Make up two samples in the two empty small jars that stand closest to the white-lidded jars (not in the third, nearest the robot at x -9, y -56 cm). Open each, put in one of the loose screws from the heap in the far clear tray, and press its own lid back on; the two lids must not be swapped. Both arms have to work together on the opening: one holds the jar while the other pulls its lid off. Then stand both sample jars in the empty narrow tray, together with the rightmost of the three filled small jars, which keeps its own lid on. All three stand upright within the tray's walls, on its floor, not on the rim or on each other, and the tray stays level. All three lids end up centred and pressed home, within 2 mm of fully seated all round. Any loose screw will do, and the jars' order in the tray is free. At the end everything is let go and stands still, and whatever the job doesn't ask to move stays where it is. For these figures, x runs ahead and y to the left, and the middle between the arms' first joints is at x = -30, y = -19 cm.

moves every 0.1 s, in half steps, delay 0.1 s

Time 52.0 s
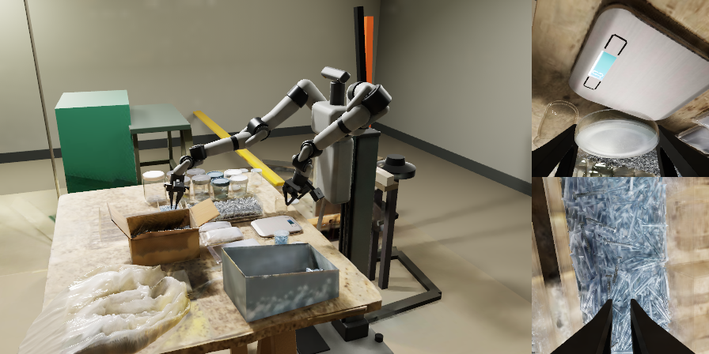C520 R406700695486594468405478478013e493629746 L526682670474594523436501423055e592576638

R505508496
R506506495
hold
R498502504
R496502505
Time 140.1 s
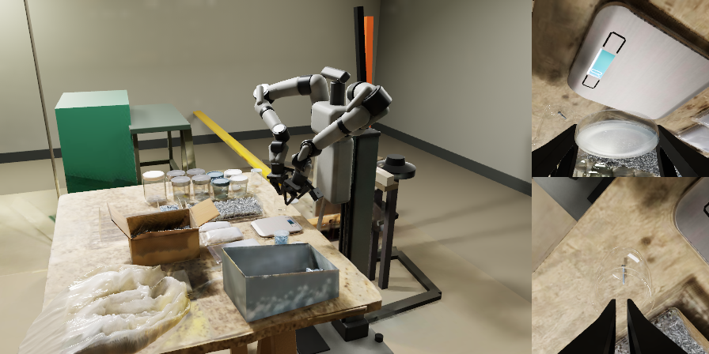C520 R517690712511599500459505409008e500599789 L525682671474594522436501424055e592577638

R498466504e511462504
R499470506e511462502
R490476510498502501511
R489484521500502500511
R485486526500502500506
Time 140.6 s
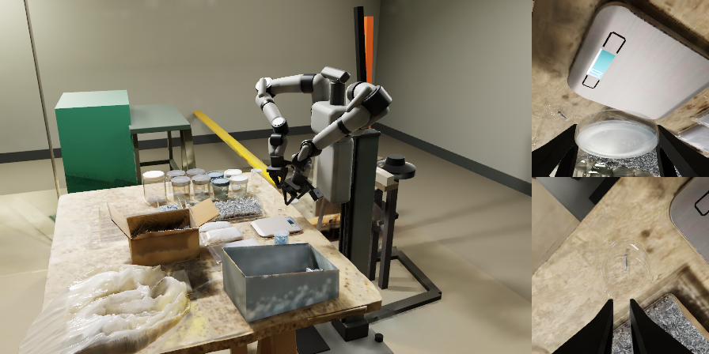C520 R516683713511599500459505409015e502592791 L525682671474594522436501424055e592577638

R488486527
R489486528e526460518
R486486528e529458515
R481486522
R478490524500504503512
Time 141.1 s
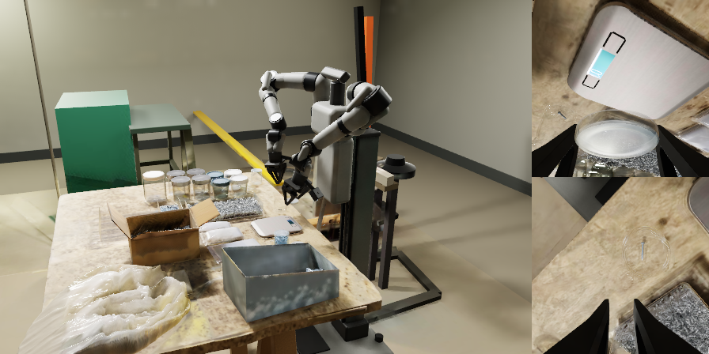C520 R515681719513599501460506409018e507586796 L525682671474594522436501424055e592577638

R484492525500502500512
R485494529500502500507
R482494529e528472514
R481496532e528470511
R479492526
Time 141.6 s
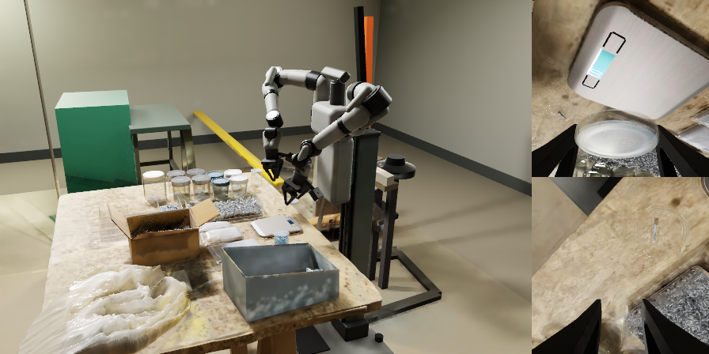C520 R511679726512599501459506409029e514581801 L525682671474594522436501424055e592577638

R481492525
R482494526501502502512 L497502510500496500490
R482494529501502502512 L495502516502494499490
R482494529501502502507 L494500522502494499490
R481494532 L493500523503496500490
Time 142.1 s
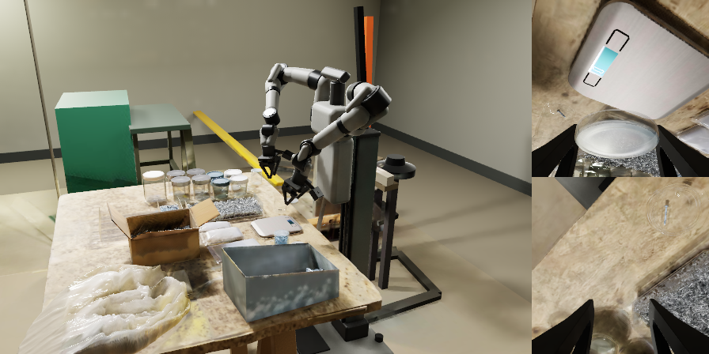C520 R507678731512599500459505409041e519578805 L525682672474594522438501422055e591577637

R481494532e527482509 L495502524504496499490
R481494532e527482509 L495502524503494498490
R482492526 L493502523502494499490
R483492523498500501512 L493502528502494499490
R482494526498502501512 L493502530503494498490
